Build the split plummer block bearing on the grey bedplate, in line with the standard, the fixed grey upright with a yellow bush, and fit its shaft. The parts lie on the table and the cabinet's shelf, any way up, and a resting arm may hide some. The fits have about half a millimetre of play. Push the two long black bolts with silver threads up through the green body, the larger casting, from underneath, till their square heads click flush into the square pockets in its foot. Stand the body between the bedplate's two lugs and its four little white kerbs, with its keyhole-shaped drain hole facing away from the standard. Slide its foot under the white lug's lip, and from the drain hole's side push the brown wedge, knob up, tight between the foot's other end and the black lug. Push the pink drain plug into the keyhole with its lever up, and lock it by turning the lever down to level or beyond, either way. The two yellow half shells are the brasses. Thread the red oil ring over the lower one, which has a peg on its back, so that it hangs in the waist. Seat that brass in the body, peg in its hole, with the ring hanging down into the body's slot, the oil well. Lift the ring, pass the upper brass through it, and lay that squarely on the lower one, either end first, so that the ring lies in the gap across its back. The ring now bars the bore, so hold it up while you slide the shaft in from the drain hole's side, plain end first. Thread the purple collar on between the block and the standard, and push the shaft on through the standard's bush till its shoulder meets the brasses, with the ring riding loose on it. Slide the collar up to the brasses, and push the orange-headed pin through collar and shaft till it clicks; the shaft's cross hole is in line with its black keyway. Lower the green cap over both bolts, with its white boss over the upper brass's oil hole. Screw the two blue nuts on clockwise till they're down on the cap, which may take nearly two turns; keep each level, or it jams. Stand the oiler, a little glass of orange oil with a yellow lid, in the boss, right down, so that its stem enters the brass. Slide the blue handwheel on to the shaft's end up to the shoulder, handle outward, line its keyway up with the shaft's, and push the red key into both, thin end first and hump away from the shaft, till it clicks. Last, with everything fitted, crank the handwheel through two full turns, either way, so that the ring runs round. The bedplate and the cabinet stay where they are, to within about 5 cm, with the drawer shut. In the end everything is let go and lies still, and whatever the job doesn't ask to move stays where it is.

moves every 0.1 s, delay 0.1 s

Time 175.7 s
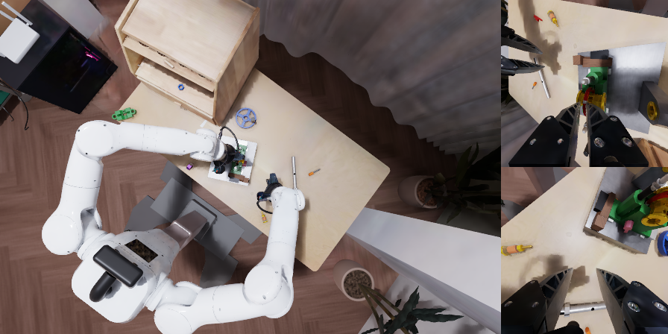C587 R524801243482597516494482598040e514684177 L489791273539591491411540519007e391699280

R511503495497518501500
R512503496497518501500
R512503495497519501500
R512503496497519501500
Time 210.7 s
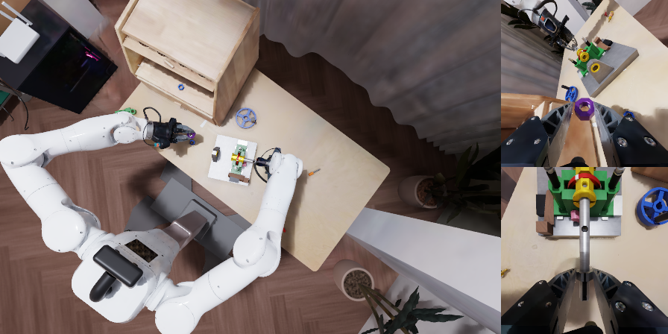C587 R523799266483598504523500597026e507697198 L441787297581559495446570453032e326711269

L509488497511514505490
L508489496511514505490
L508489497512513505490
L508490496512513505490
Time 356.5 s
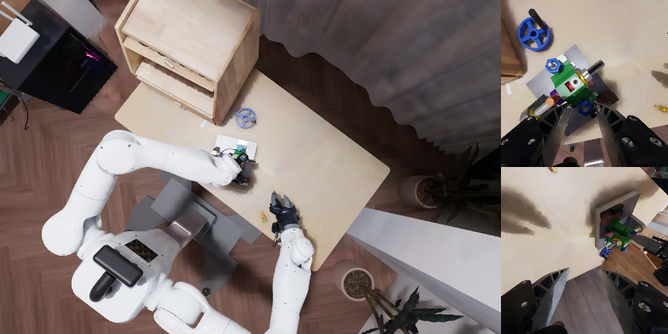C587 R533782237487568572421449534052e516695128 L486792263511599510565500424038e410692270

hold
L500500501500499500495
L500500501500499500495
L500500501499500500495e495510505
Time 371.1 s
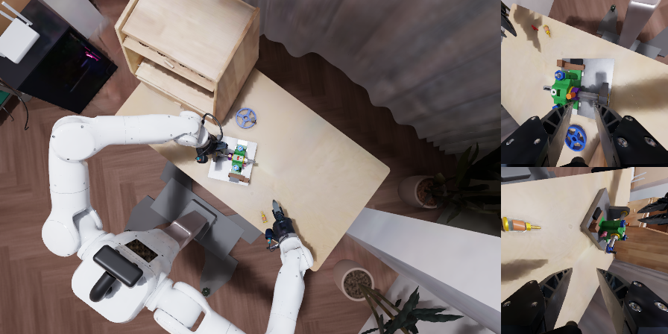C587 R529791225476567571478425563041e514703120 L465784283533593482406534503032e378684279

R499506492498506508500 L482499513497493493500e466507505
R498507490497509513500 L478498519497490489500e454511505
R499507492498506509500 L483499515497492493500
R499507492498506508500 L483499512497493493500
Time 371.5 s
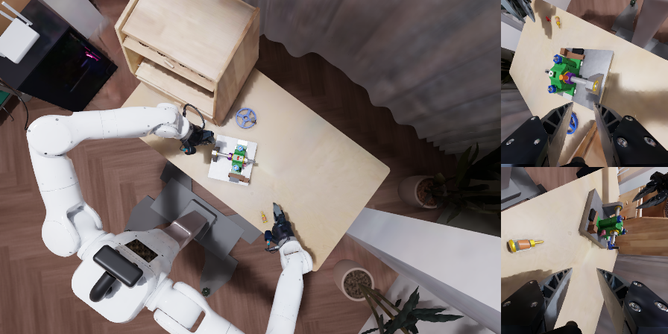C587 R528794222474565572495425566041e513703120 L458783289546587483411545492032e363686280

R498508490497509512500 L479497519497490490500
R499507491497505508500 L481500515497492494500
R499507491497506508500 L483498513497493493500
R498508490497509513500 L479496519497490489500
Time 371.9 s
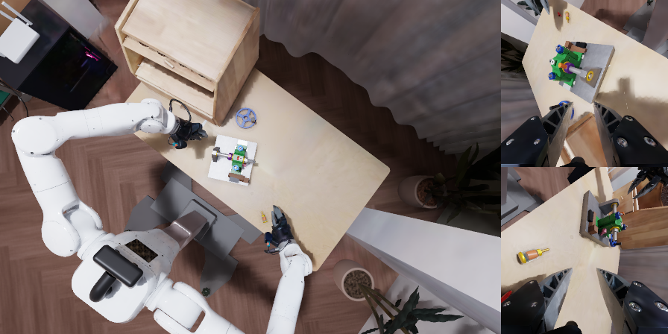C587 R527796219473563573511427568041e513703120 L452782295556581485418554481032e353689279

R498508491497506509500 L481500516497492493500
R499507492498507509500 L494500504499498498500
R497509489497509513500
R497512485495510515500
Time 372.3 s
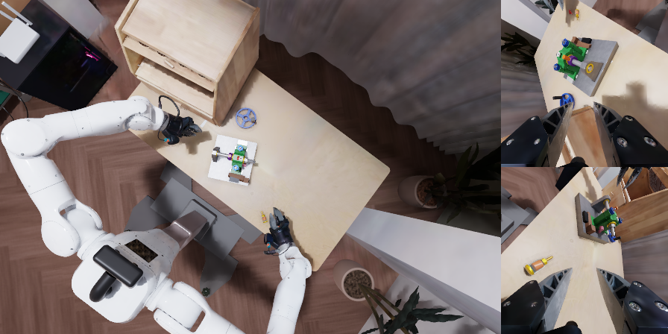C587 R526799215470561574535435568041e513703120 L447783299562578487422558474032e346692278

R497511486496510515500
R497511486496510514500
R497512486496511515500
R496512486496510515500
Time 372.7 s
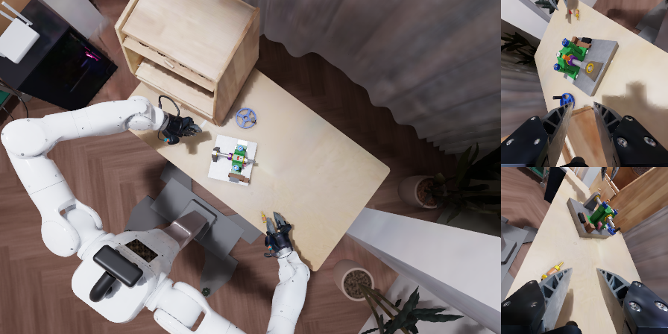C587 R525803210468558575558449563041e513704120 L447783299562578488422558474032e346692278

R496511487496510515500
R497511487496511515500
R497511487496511515500
R496511486496510515500
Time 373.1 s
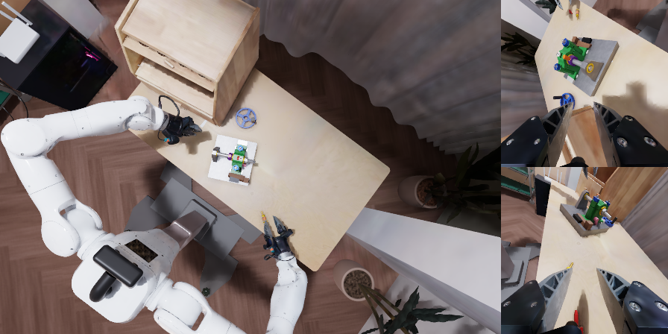C587 R523806205468555577575465556041e513706119 L447783299562578488423558474032e346692278

R497511487497510515500
R499507492498506508500
R500505493498506507500e499503498
R499505493498507509500
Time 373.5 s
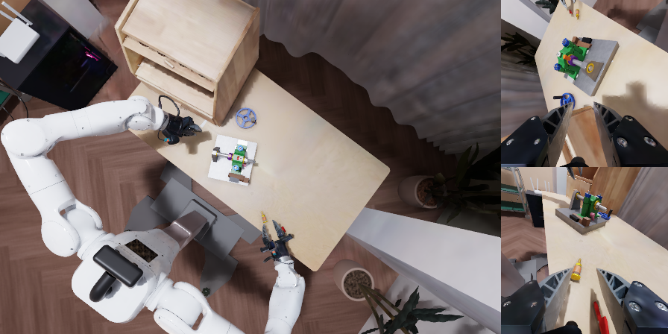C587 R523809202468552579586480548041e512709117 L447783299562578488423558474032e346692278

R498507492498506509500
R499504496499504505500
R500503497499504504500
R498504495498504506500
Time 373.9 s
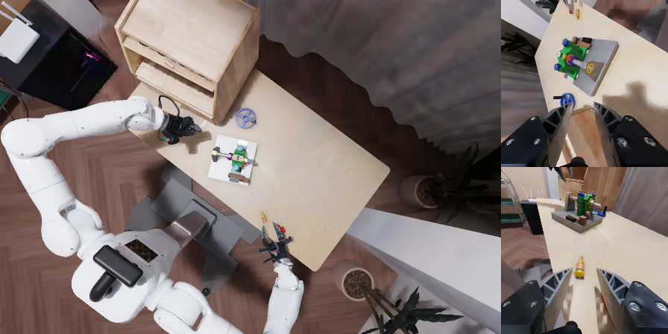C587 R522811199469551580591491541041e511711115 L447783299562578488423558474032e346692278

R498505493498504507500
R499506493498505507500
R499505494499504505500
R499503497499502502500
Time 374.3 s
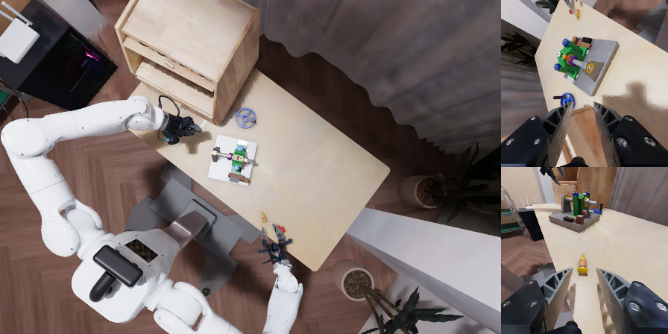C587 R521813197469550581593499536041e510712115 L447783299562578488423558474032e346692278

hold
hold
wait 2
R497505508500500501495
R494509514500501500495
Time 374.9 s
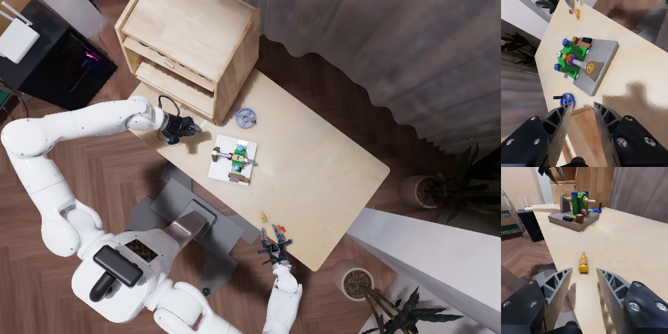C587 R520815198469551580593501536038e509716113 L447783299562578488423558474032e346692278

R496505518
R497503515
R497503512
R498503509
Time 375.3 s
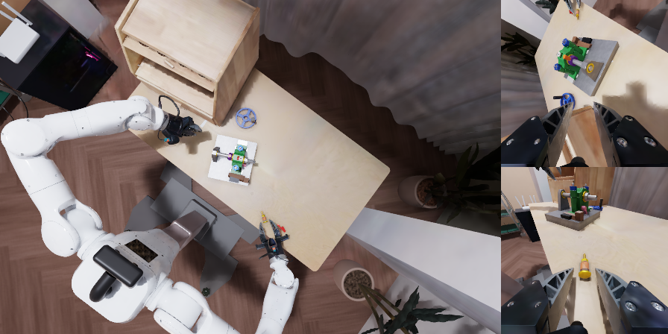C587 R519817204470550581594500535037e505723111 L447783299562578488423558474032e346692278

R498503507
R498503507
R498503506
R498503506
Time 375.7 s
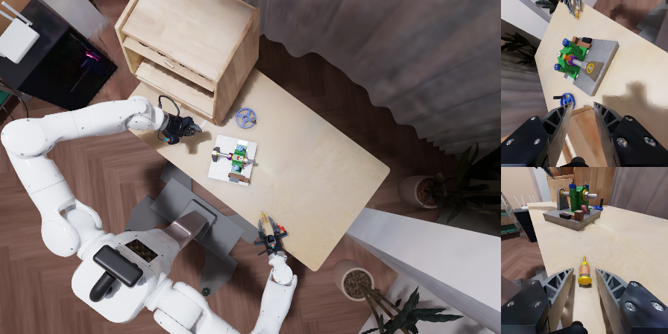C587 R518818206470550581594500535037e504726110 L447783299562578488423558474032e346692278

R499503505
R500502503
hold
hold
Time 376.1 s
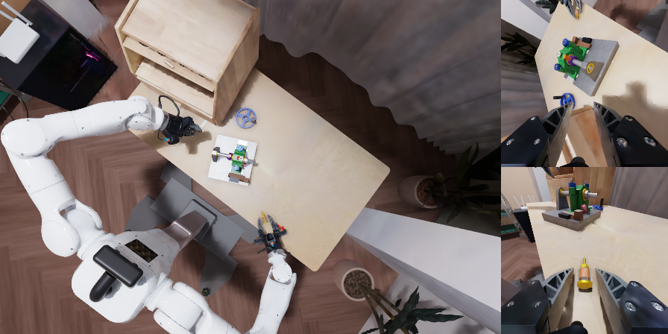C587 R518819207470550581594499535037e503728110 L447783299562578488423558474032e346692278

hold
hold
R500500500500501500464
R500500500500501500464
R499499500500500501479
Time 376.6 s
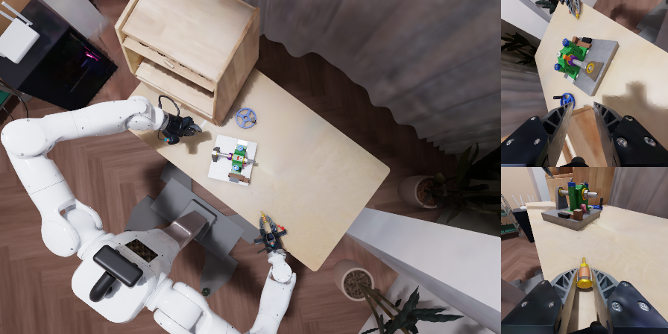C587 R517819207470550581594500535021e503728110 L447783299562578488423558474032e346692278

R500499500500500500479
R501499501500500500479
R500500500
hold
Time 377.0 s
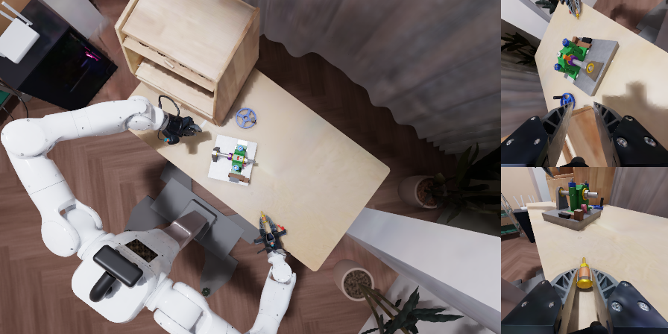C587 R517819207470550581594500535021e504727110 L447783299562578488423558474032e346692278

hold
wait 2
R500488500
R500477500
R497474506500494494490
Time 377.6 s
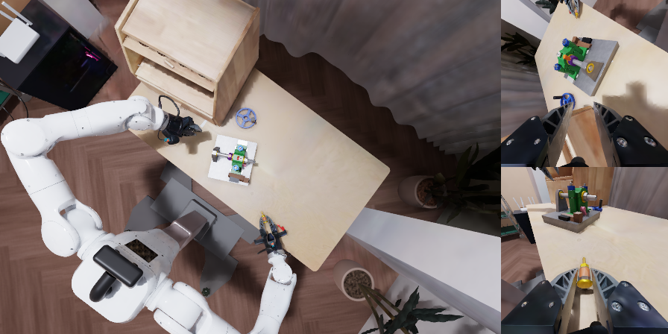C587 R518813208470550581594498535021e507721112 L447783299562578488423558474032e346692278

R492478510500490490490
R491480514501488488490
R490484515500486487490
R491483517501486487490
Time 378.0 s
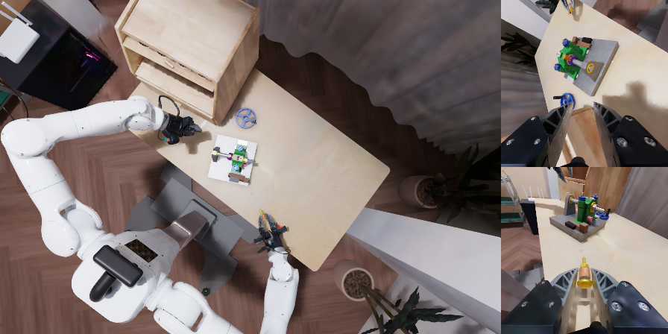C587 R515806213466556576584482551021e511710116 L447783299562578488423558474032e346692278

R494481519502487487490
R494482518501487487490
R494481518501487487490e505486508
R493480518502487487490e505486509
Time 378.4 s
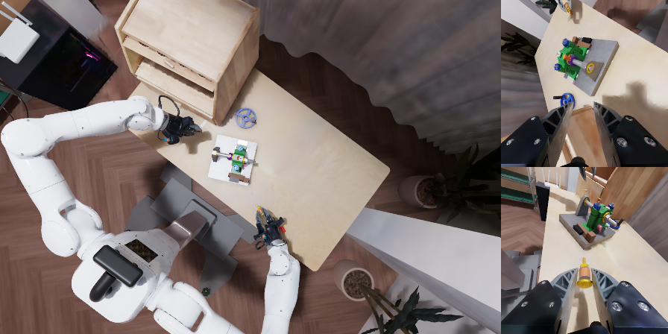C587 R512799220463562570568467565021e513706119 L447783299562578488423558474032e346692278

R492483516501487486490
R493483517501487487490
R493481518502487487490
R492483517501487487490
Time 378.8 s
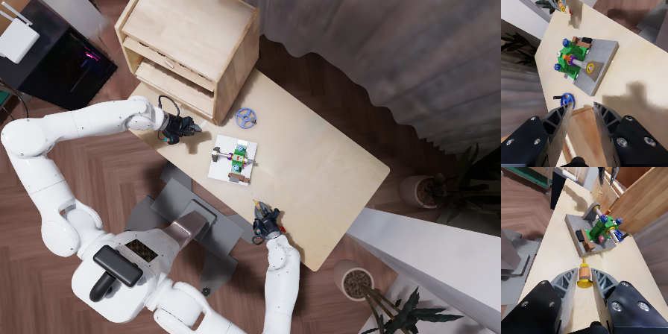C587 R510793226463567564549455575021e515701123 L447783299562578488423558474032e346692278

R492483517501487487490
R493483517501486486490
R492484516501486487490
R492484517501487487490
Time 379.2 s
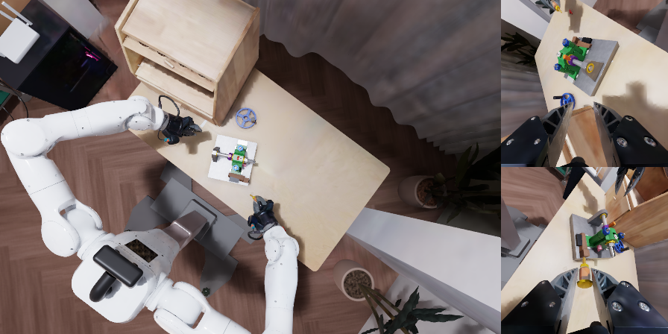C587 R507786232465573558525447581021e516694129 L447783299562577488423558474032e346692278

R493485516501487486490
R492484516501487486490
R492484517501487487490
R493484518501486487490
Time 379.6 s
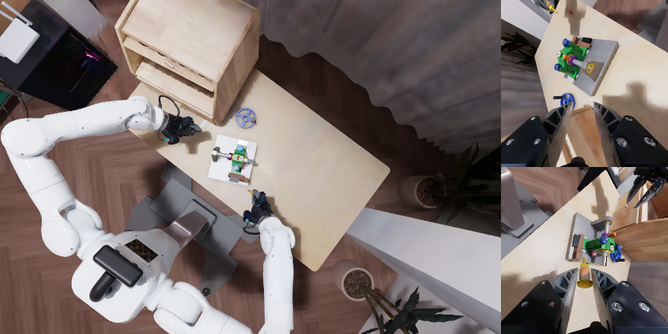C587 R505780239470579553498444583022e516686137 L447783299562577488423558474032e346692278

R493486517501486487490
R492487516501487487490
R492487516501487487490
R492487517501487486490
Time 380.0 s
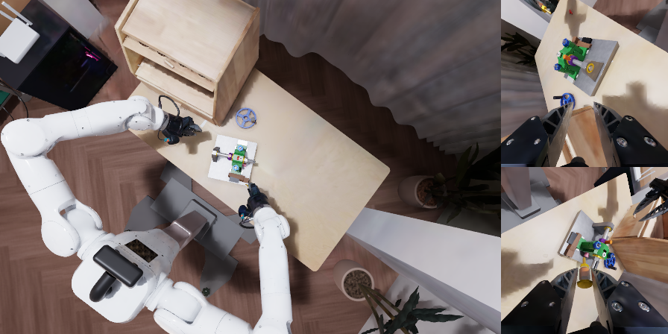C587 R502774247477584549469446578022e515678146 L447783299562577488423558474032e346692278

R493488517501487486490
R492490516501486487490
R493492516500487487490
R493495517500487487490
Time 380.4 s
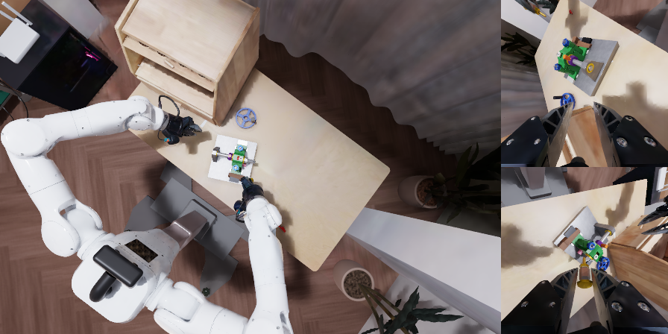C587 R500770253485588546444454569022e513672155 L447783299562577488423558474032e346692278

R494498517501487486490
R493501517501487487490
R492503517501487487490
R493506517501487487490
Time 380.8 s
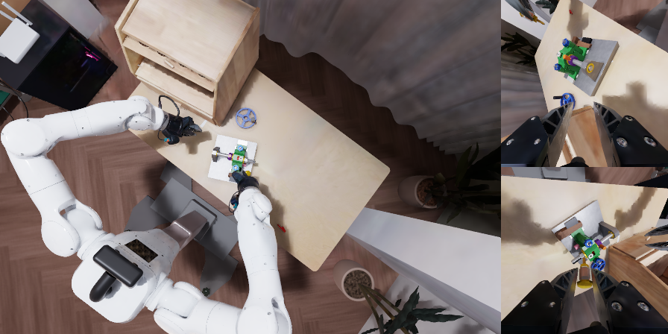C587 R497770260495589545424467556021e509669165 L447783299562577488423558474032e346692278

R492508516501487487490
R493511516500487487490
R492513517500487487490
R493513516501488488490
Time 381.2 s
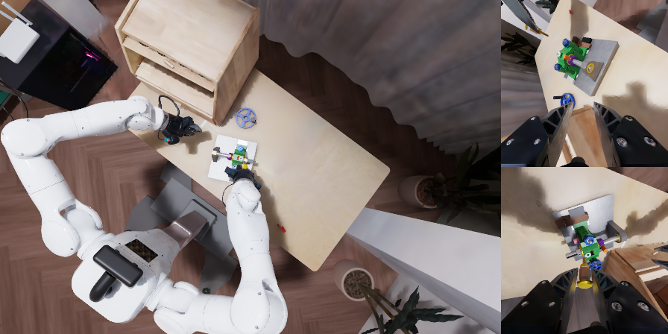C587 R495775267504589546410483540022e506668175 L447783299562577488423558474032e346692278

R493512512500490491490
R495510510500492493490
R497505507501495496490
R497504505500496496490
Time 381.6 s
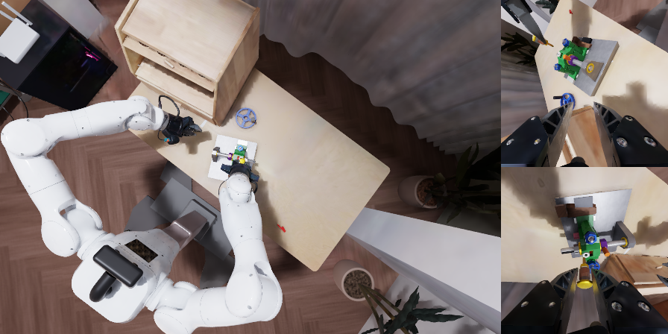C587 R494778270507588547406490532022e504668181 L447783299562577488423558474032e346692278

R498504505500496495490
R497505506500496496490
R498505506500496496490
R497505506501495495490
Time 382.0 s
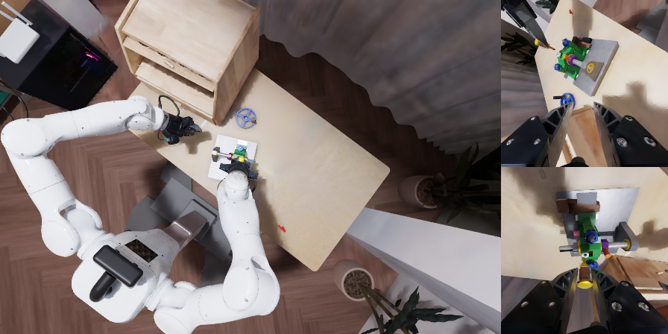C587 R493779272510588547404496526022e502668185 L447783299562577488423558474032e346692278

R497505505501495495490
R498504502499498498490
R499502500
hold
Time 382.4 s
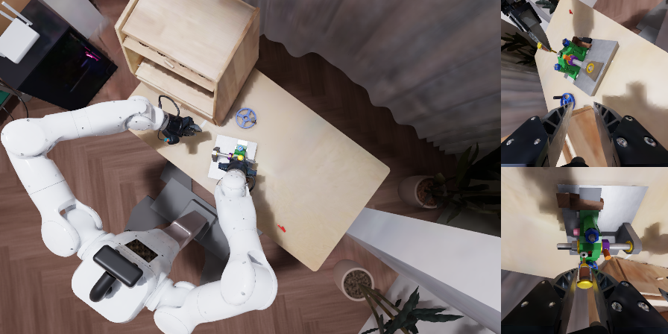C587 R492780274511587548403500523022e501669187 L447783299562577488423558474032e346692278

hold
hold
R499505501
R500508501499500501490
R500509500
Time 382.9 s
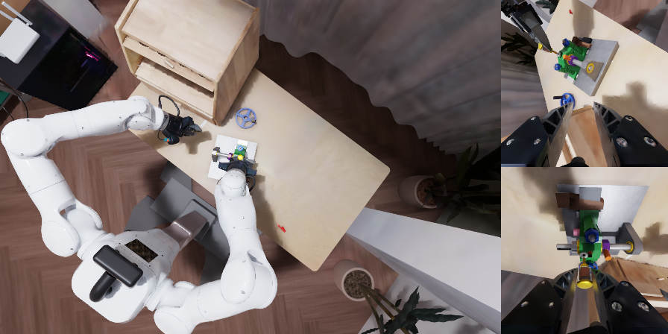C587 R492782274511587547403500523022e501669188 L447783299562577488423558474032e346692278

R500509500
R500506500
R500506500
R500507500
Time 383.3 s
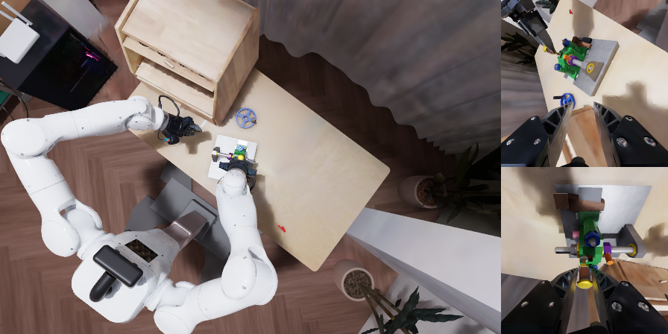C587 R492785274511588547403499523021e502671189 L447783299562577488423558474032e346692278

R499508500
R500507500
R500507500
R500504500
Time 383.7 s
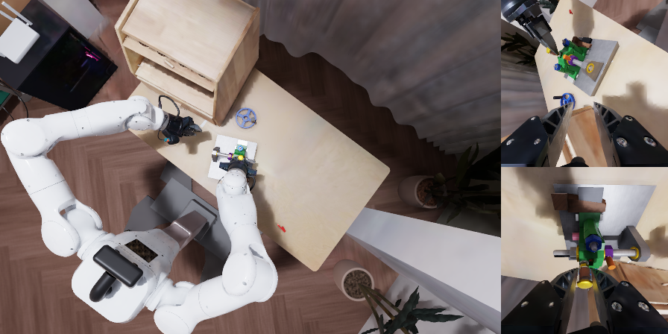C587 R492787274510588547403499523021e502673190 L447783299562577488423558474032e346692278

hold
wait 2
R500501500500500500514
R500501500500500500510
R499501500500500500507
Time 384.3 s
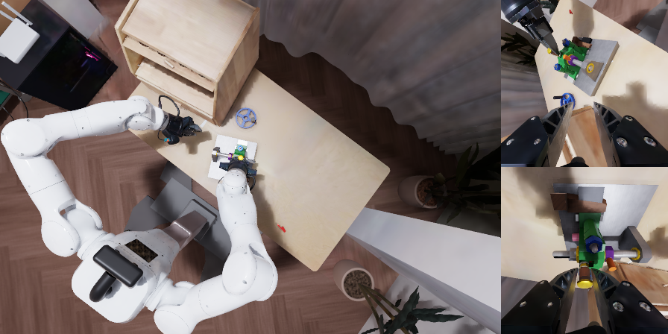C587 R492788274510588547403499523031e502673190 L447783299562577488423558474032e346692278

R500500500
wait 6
R499489494 L508499499497492499508
R498479488 L516497499494485498508
R505478484501504504500 L520497495493484498505
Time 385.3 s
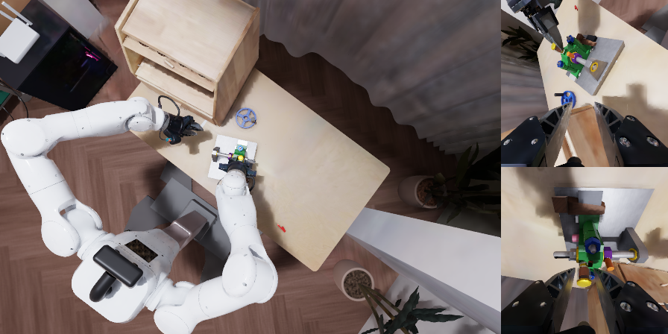C587 R492784272510588547403499523031e503671187 L450782300564576492427558463039e346692278

R512484481501508508500 L521497495494484499500
R520492480502512510500 L521497495494484499500
R522496482503514512500 L521497495494484498500
R523498481502514513500 L521498495494484498500
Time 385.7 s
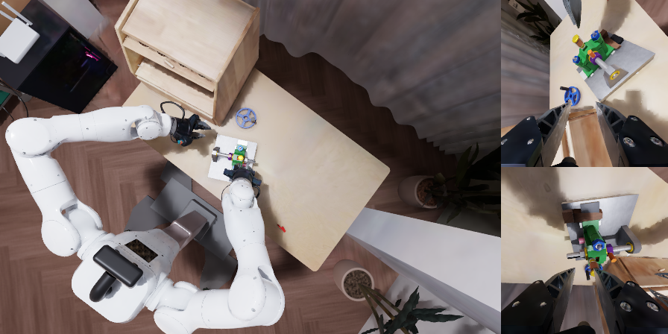C587 R500780263504587548410483540031e508670173 L460780299567574504444554438039e350692280

R524498481502514513500 L521497495494484499500
R523498482503514513500 L521497495494484499500
R522498482503514513500 L522496495494485498500
R520497484502514513500 L521497494494485498500
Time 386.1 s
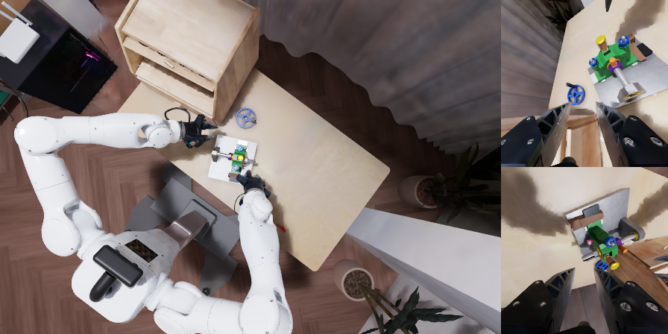C587 R508779256499586551422467554031e513673162 L467779299566574513460549423039e355694281

R519497486501514513500 L521497495494484498500
R518497488502514513500 L522497494493484498500
R516497489502514513500 L522496495493484498500
R513497490501514513500 L521496497494484498500
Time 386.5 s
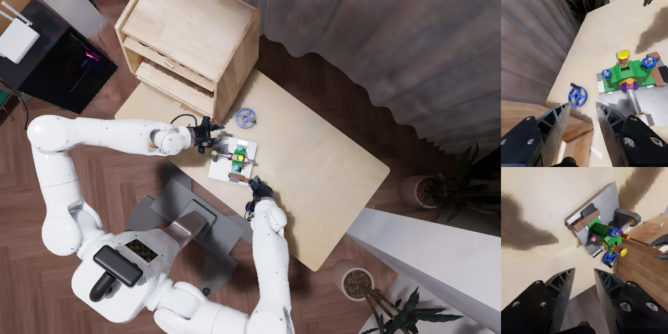C587 R514779250492584553443453567031e515677152 L475778297564574523483542411039e363697283

R512497492501514513500 L521497498494484499500
R510497494500513514500 L520498498494484499500
R508498494500513514500 L520498499495483498500
R507497496500513513500 L519500498494483498500
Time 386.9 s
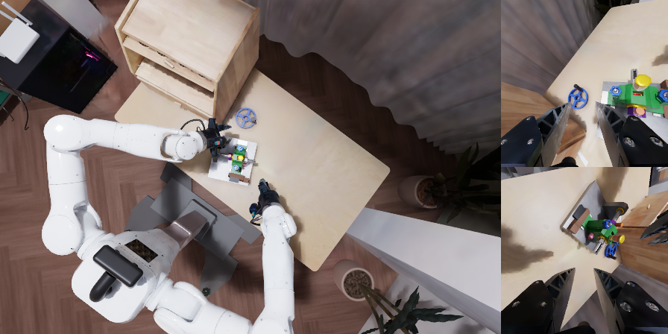C587 R518778247485582555471443577031e516681145 L484778297557575533511533406039e373701283

R505498496499513513500 L520500498494484498500
R505497497499513513500 L519500500494484498500
R504498497499512514500 L518501500494483498500
R504498497499512514500 L516504502494483498500
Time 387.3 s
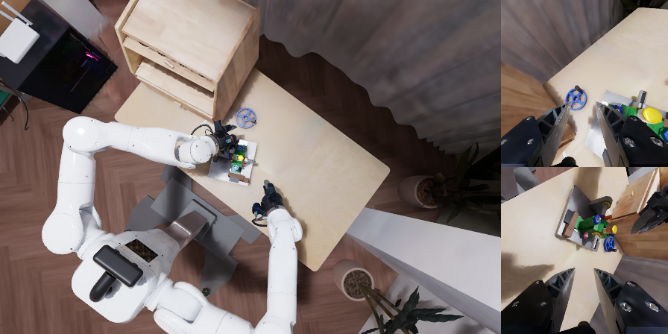C587 R519777246479580557495441581031e517683143 L490778298550577539533525409039e382705283

R504498497499512514500 L514507502494483498500
R503498497498512514500 L510511506494483498500
R503499497497512514500 L509514506493483498500
R503499498497512514500 L505519510493482498500
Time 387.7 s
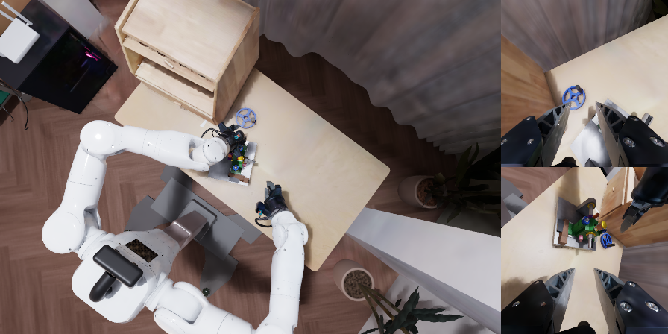C587 R519776244473576559521446581031e517685141 L494782300542580544556516418039e391710281

R503498498497512514500 L504521511494483498500
R502498498497512514500 L500526513494483499500
R502498499497512514500 L498528514494482498500
R501498499497511514500 L496530515494483498500
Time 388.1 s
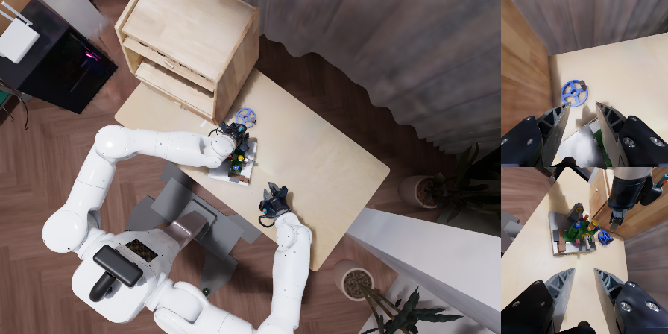C587 R520776243467573560549459577031e518686140 L494794306531583546577506437039e398718277

R502498499497509512500 L495528514494485499500
R502499499498506508500 L497520510496489499500
R502499500498506507500 L498516508497491499500
R501499500498506507500 L498515506497492499500
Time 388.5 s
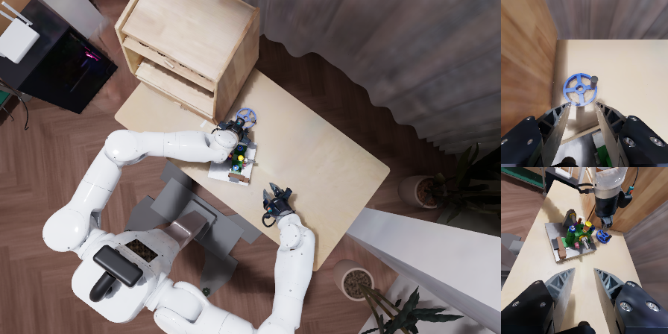C587 R520775243464571561560468573031e518687140 L492802310526585546585502448039e401722275

R501499500499504505500 L498513506497493499500
R501499500499503504500 L499511504498494500500
R501499500499503504500 L500509503498495500500
R501499500499503504500 L500508502498496499500
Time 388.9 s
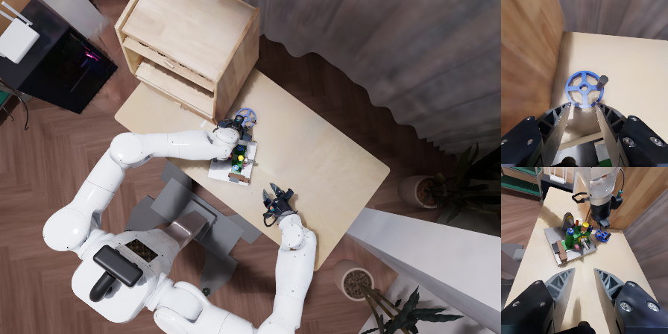C587 R520775243462569561566475570031e518688140 L491807312521587545590500457039e403725273

R501499500500502502500 L500504502
R501498500498505507500 L501502499
R501497500496509513500 L502501498
R502498499495510514500 L502501498
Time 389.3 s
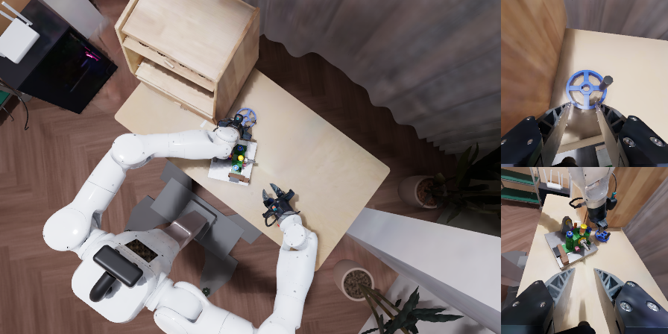C587 R520775242458567562575487565031e518689140 L491807313521587545591500458039e403726273

R502499499494510514500
R502498499494510515500
R501498499494510514500e502507499
R501498499494509514500e502508499
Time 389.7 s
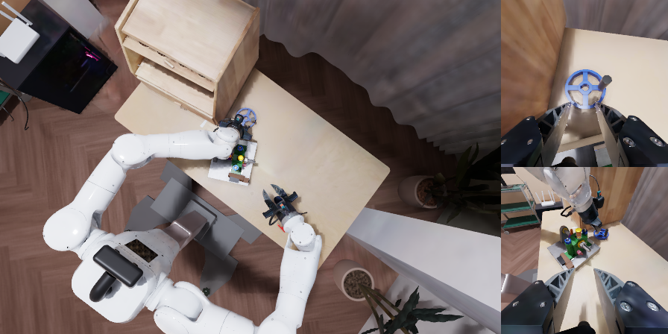C587 R519774241453563562584511553031e519690141 L491807312521587545591500458039e403726273

R501497499495509515500
R503498499495510515500
R502499499494510515500
R502500499497506508500
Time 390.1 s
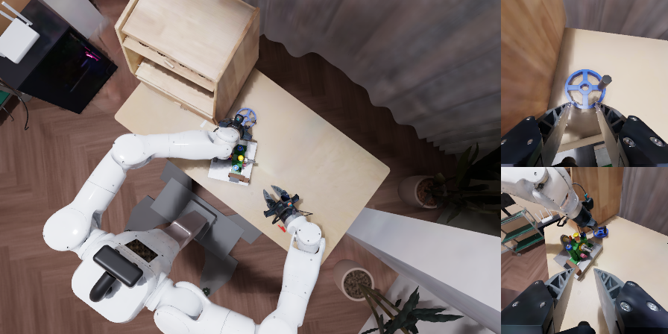C587 R520773241449557564586532541031e519692141 L491807312521587545591499458039e403726273

hold
hold
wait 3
L502508504500500500495
L504515508500500500495
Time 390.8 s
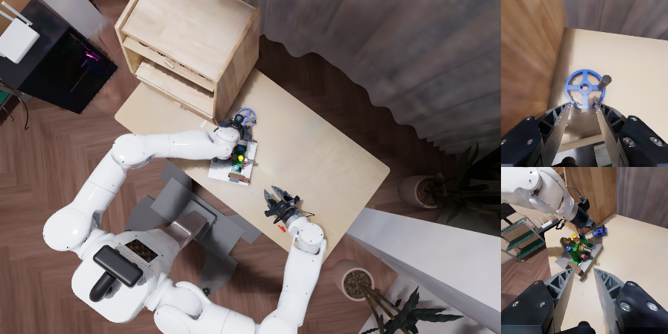C587 R520774241449557564586533539031e519693141 L493809313522587544591498458037e405727272

L501517509501500501495
L500513509501500501495
L500511507500500501495
L500508506500500501495
